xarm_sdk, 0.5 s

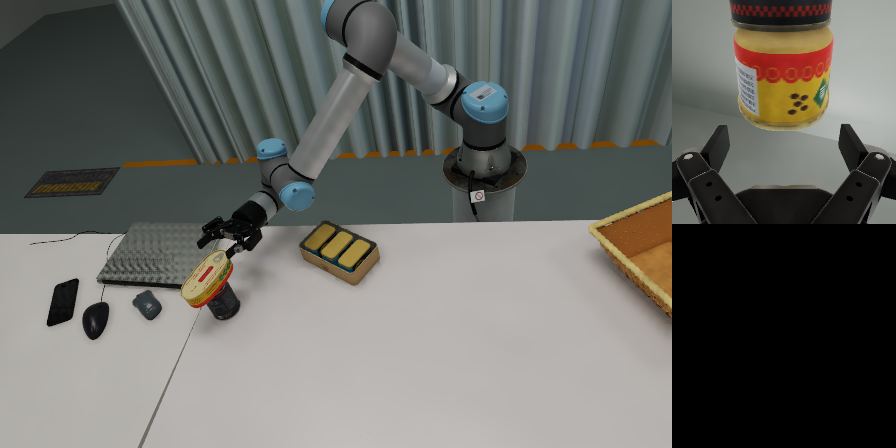R 739 -301 176, 97 18 17, -19 98 0, 89. Camera 1020 538 954, -44 -56 -70, -63 75 -20
arm.set_servo_cartesian([739.1, -300.6, 175.9, 0.7, 80.3, 11.4])
arm.set_gripper_position(850)

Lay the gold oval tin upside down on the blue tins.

arm.set_servo_cartesian([758.5, -297.2, 128.8, -0.1, 80.2, 10.6])
